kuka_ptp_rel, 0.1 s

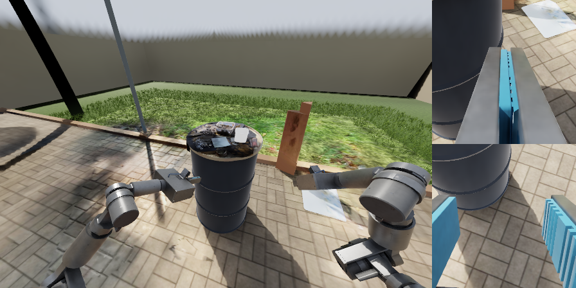R joints 151 -83 63 117 22 -130 -144, 426 -336 143, 64 3 -77, 5 -100 1, 44. L joints -110 -89 135 -120 -9 72 -9, 485 79 99, 62 -61 -49, -70 -71 0, 0. Torso joints 166. Base. Camera 51 1 555, 85 -1 -53, 0 -100 1

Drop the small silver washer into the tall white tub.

R: GRIP(44.4)
SET_base({forward 4.7, left 1.9, turn_left -0.02})
